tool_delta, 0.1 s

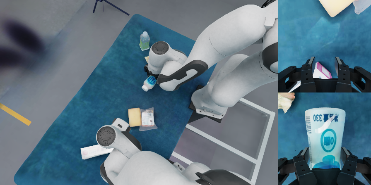R 91 904 373, 1 100 0, 77 -1 -64, 60. L -112 911 23, 0 100 0, 85 0 -53, 39. Camera 989, 0 95 30, 100 0 0

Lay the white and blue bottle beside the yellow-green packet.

R515497503501500519460 L525513501500500482489
